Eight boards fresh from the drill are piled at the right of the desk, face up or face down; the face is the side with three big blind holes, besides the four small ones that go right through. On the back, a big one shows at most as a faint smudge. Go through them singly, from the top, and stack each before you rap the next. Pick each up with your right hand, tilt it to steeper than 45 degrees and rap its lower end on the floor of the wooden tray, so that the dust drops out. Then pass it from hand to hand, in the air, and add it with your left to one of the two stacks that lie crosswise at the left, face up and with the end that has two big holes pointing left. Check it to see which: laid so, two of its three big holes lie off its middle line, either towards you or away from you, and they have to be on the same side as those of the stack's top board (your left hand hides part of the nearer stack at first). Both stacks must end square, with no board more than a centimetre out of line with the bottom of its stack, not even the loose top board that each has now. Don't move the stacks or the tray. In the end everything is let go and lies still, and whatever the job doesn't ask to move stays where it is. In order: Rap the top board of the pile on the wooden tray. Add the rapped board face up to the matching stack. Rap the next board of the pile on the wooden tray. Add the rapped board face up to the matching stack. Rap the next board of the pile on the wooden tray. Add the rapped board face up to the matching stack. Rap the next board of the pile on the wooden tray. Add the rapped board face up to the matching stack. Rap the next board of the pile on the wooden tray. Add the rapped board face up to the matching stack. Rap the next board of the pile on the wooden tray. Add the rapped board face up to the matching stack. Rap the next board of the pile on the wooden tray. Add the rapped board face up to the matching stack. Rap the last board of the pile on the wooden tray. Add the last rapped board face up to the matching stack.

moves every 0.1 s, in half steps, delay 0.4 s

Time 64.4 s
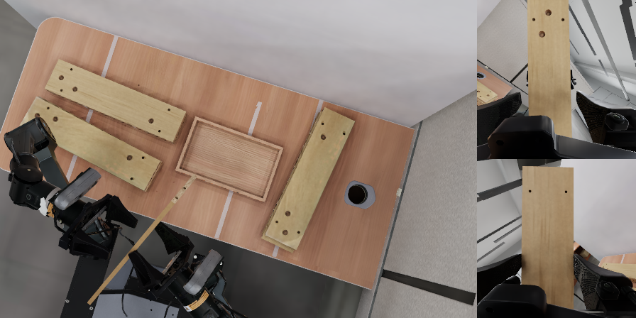C582 R453769248441471575535574557091 L442774245589490455463427443099

L509502495501496502500
L511502494
L513502489
L516506484
L515506480
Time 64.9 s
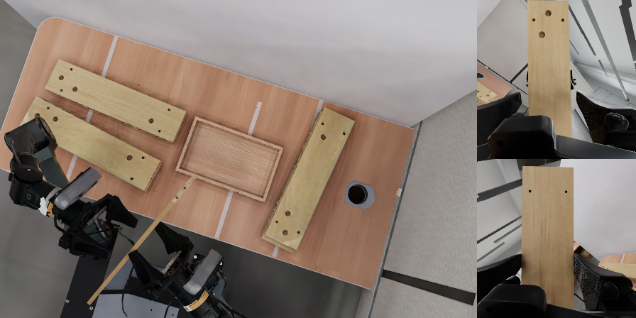C582 R453769248441471575535574557091 L442774245589490455463426444099

L514508479
L516508478
L515506480
L515506480
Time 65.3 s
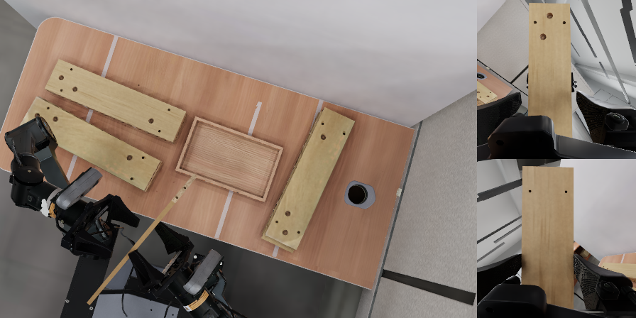C582 R453769248441471575535574557091 L444774246590489457464425444099

L515506480
L513508481
L509508482
L506508485
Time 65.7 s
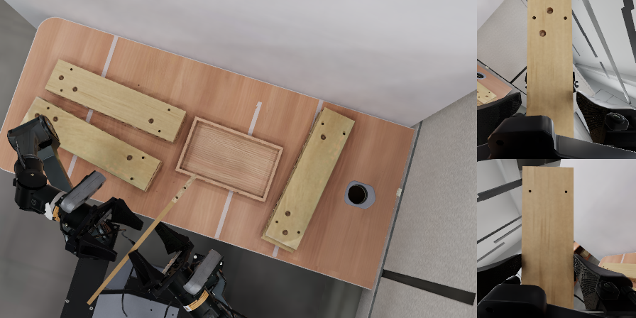C582 R453769248441471575535574557091 L446774244590490457464425444099

L504506488
L504506488
L504506488
L503506491
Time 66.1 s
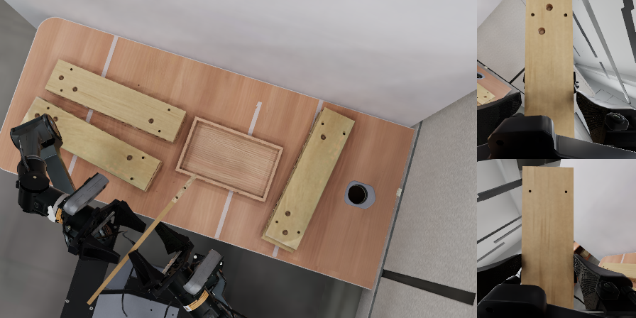C582 R453769248441471575535575557091 L447774243590489457464425444099

L502502493
hold
hold
hold
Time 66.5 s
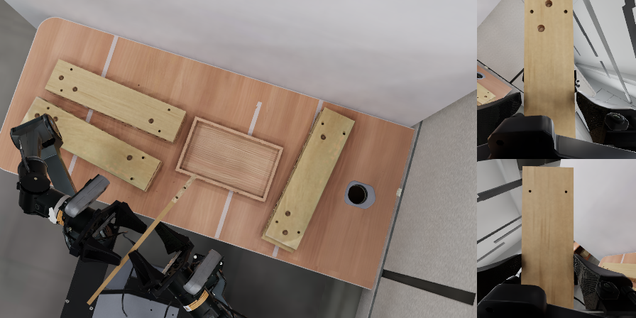C582 R453769248441471575535575557091 L447775242590490457465426443099

hold
L500500500501500502460
L500500500501500502460
L500500500500500500460
L500500500500500500460
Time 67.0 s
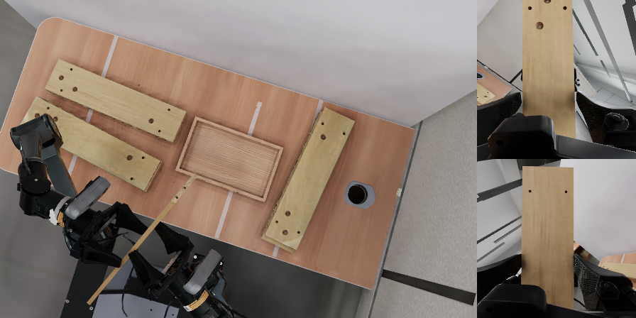C582 R453769248441471575535575557091 L448775241590491457464426443099

R500502500501502497514 L500500500498500501460
R500502500499502498509
R504502499501500497508
R505504496
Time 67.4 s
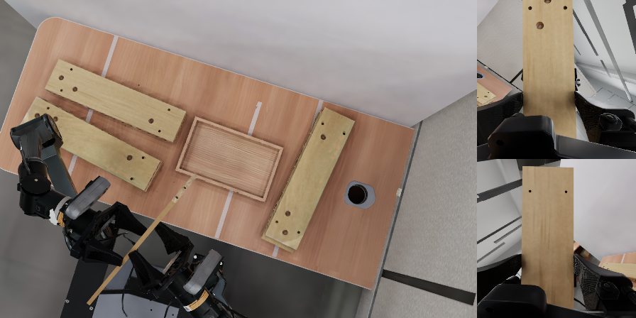C582 R453769248441471575535575557091 L448775241590491457465426442091

R515506489 L497496503
R523508480 L497496503
R525518486494506496500 L498508513497492505490
R524528496489510493500 L498518526495482510490
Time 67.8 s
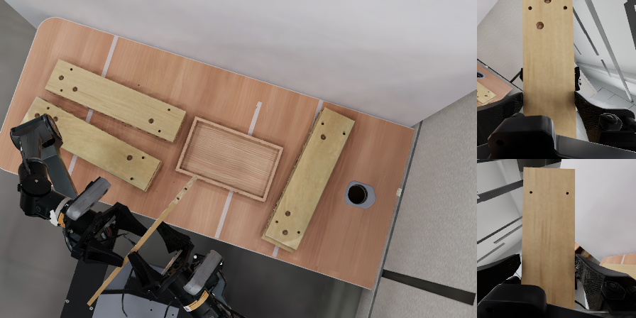C582 R453769248442470576535574557098 L448776241590491457465426442091

R518540509484516489500 L496534539490472516490
R516548518479520486500 L492546547488466521490
R515554527475524483500 L489556548486462521490
R512558530473526482500 L485560549486460521490
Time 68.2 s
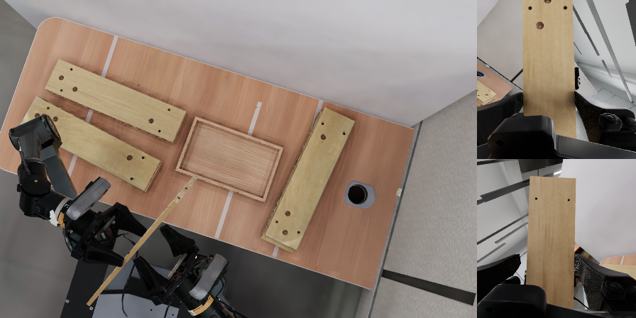C582 R456769246442470576536574557098 L448776242591493458467425442091

R509564539470526480500 L481562544484458522490
R506568544470526478500 L480562542484460522490
R506572549468524479500 L479562539485460520490
R506576551465524478500 L480562536485460520490
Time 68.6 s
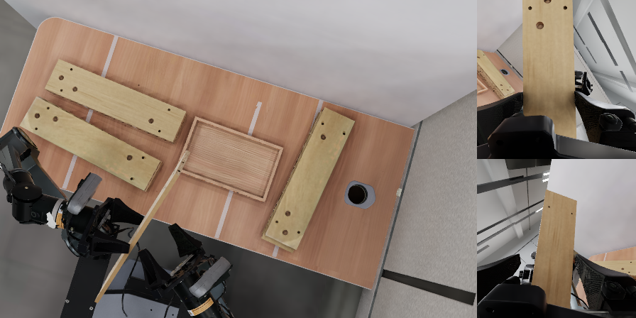C582 R459776249452482586548576543098 L447785250598503480491419442091

R508582556463522477500 L482560533487460519490
R511584558461520477500 L483558531487460519490
R513584559461516477500 L485556532488460521490
R515584558461514477500 L487554532486460521490
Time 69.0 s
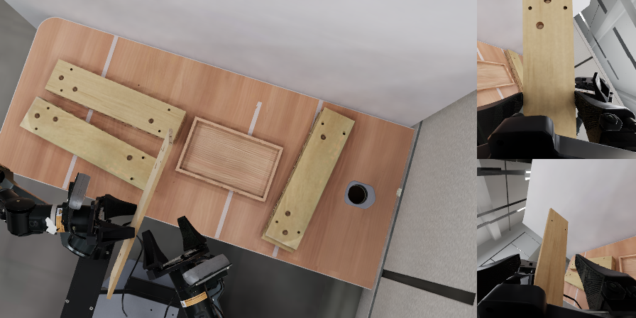C582 R461783256463496593560576527098 L445795256599514501513415449091

R515584558459510478500 L492554534487462523490
R515584558459508478500 L494554534487462523490
R518586555459506478500 L495552537485462524490
R523584551461506477500 L499548540485462524490
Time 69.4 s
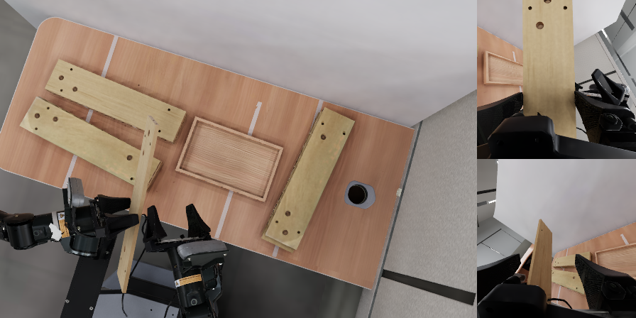C582 R463793266475517595570571505098 L442805262593527524534414462091

R533584544460506475500 L501546542483464525490
R540584539460506475500 L504544543482464527490
R548582530461506477500 L506544544482464527490
R548580524462506481500 L509538547484464528490
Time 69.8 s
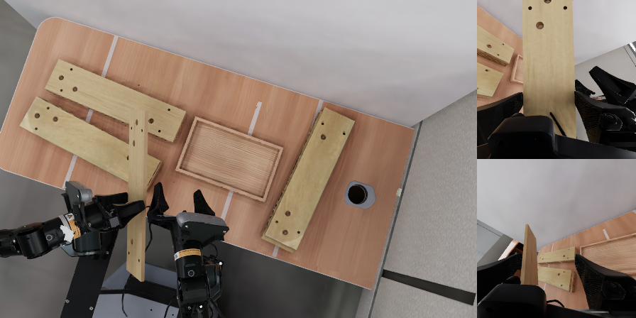C582 R466805276483538591577563489098 L441814269581542541553418479091

R533554510473502490500 L506516536491476518490
R535552505473502490500 L504510539492474515490
R544556505470502491500 L506512544493472517490
R534548501474502492500 L507510534494478513490
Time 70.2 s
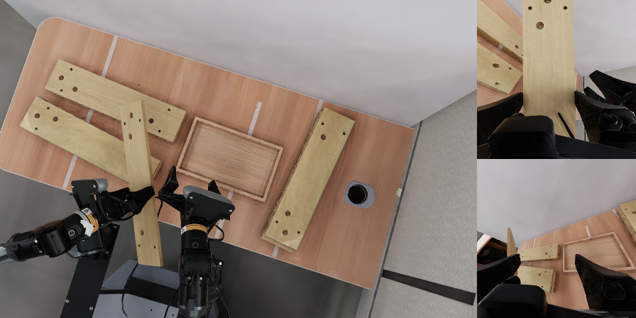C582 R473817283494557582584548473098 L442824275563560549569428500091

R539550498473500494500 L503512541494474513490
R549552496472500492500 L498514551492470515490
R542546494475500494500 L498510545494474513490
R544546494475500496500 L496510552494474513490
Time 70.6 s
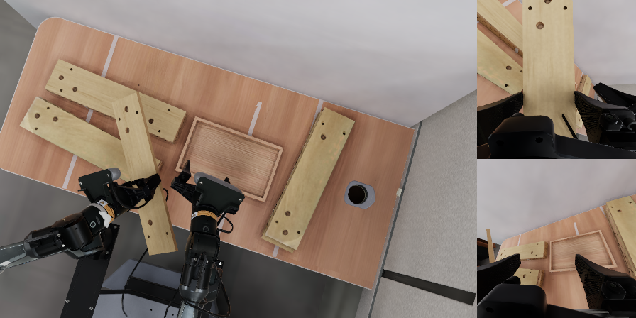C582 R480825286500567574586538465098 L443829281547571553577438515091

R552550491472500497500 L496512558492472513490
R544540492476498497500 L496510552493476511490
R547542489474498498500 L493514555490476509490
R552544485474498498500 L488518561489474510490
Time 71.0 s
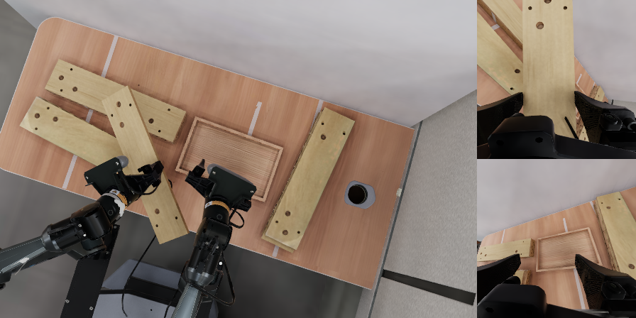C582 R489833287505576564587529459098 L443834288531578554579447530091

R547540484477498499500 L489514556490476508490
R551542481477496499500 L484516560489476510490
R556544479475496500500 L480520566487474511490
R549540482477496501500 L480518559488476508490
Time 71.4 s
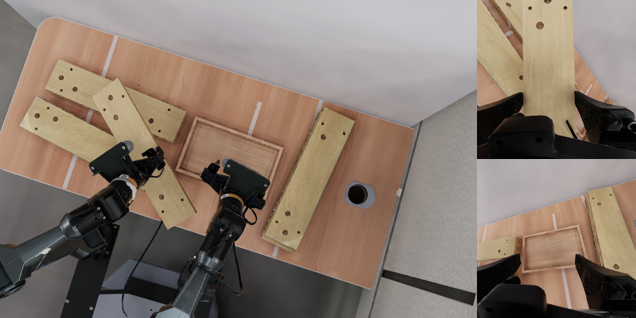C582 R498840287508583555587521455099 L441839296515584552578457545091

R550540479475496502500 L476520561486476509490
R555540475475494502500 L471522564486474509490
R551536475477494501500 L471520560486476509490
R552538472477494501500 L464524558484474509490
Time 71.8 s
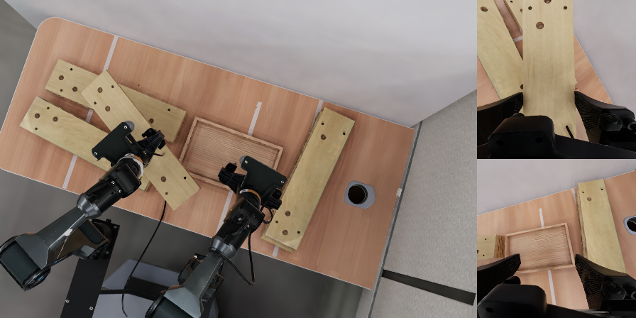C582 R508846285509589545587515453099 L438844306501589546573467560091

R554538472475494502500 L458528558482472510490
R548536472478496503500 L460524551484474508490
R549534471478496503500 L458526550484474508490
R549534469478494503500 L455528549484474508490
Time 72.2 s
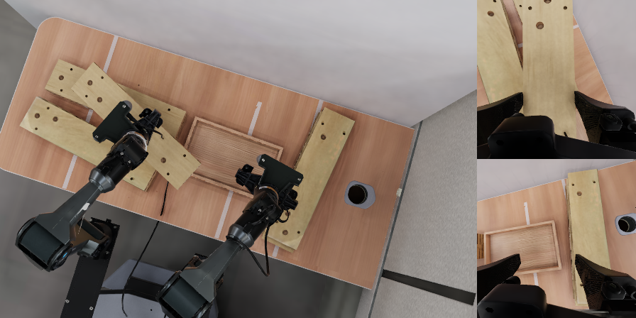C582 R518852284509593536588510453099 L434849317491592538566476572091

R541530472480494504500 L459524541485478507490
R535528472482494504500 L461520534487480506490
R527524474485496505500 L465516528489482506490
R523520475487496504500 L470512523489482504490
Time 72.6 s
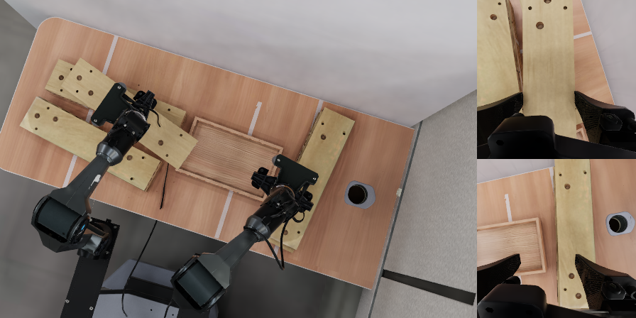C582 R528858281509596527589505454099 L428855326482594528555486582091

R518518477487496504500 L474508517491484503490
R508512480489496506500 L480502509494488502490
R504510482491498505500 L483500506494490502490
R501508483491498505500 L485498505494492502490
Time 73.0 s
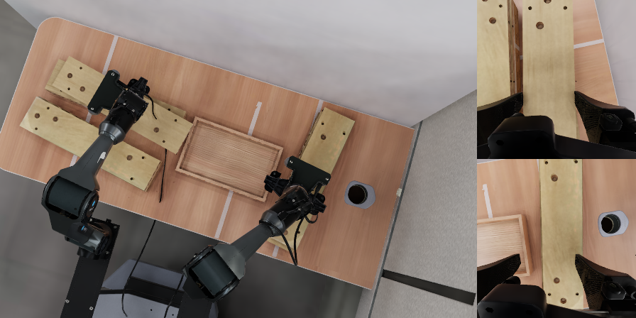C582 R536862278509597521589502455099 L422861333476595520547493588091

R503508482491498505500 L483498506494492502490
R503508482491498505500 L482498504494492502490
R503508482491498505500 L482498504494490502490
R503508482491498505500 L482500504494490502490
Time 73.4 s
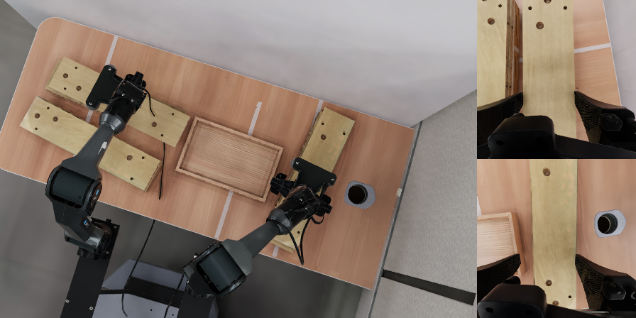C582 R539864277508598518590500456099 L420864336475595515543497590091

R497506484493498504500 L487496500496492501490
R493502485493498504500 L491492497
R490502489493498504500 L494488496
R490500489495500504500 L494488496
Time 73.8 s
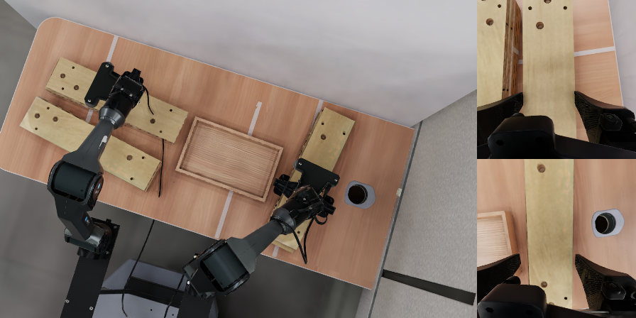C582 R541866276508598516590500457099 L418865337473596512540499592091

R490500489496500506500 L494488496
R488500489496500506500 L494490496
R491500490495500504500 L497492497
R494500494 L497494499
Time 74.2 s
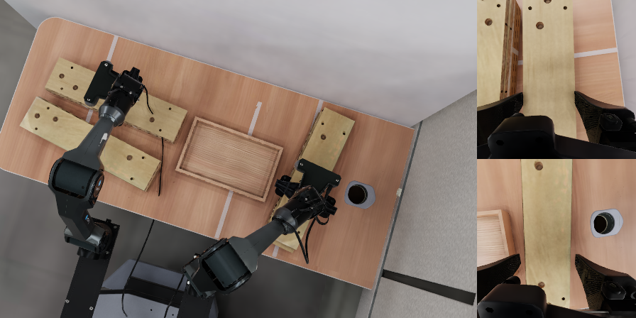C582 R542866276508598515590499457099 L417866338473596511539500592091

L500494500
L500494500
hold
hold
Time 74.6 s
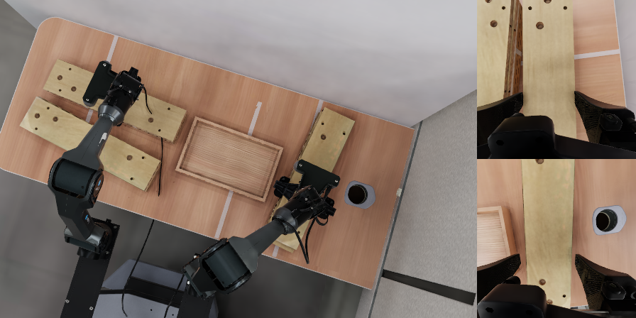C582 R541866274506599513591500458099 L417865337472596510537501593091

hold
hold
hold
R501506502 L498506507501502504490
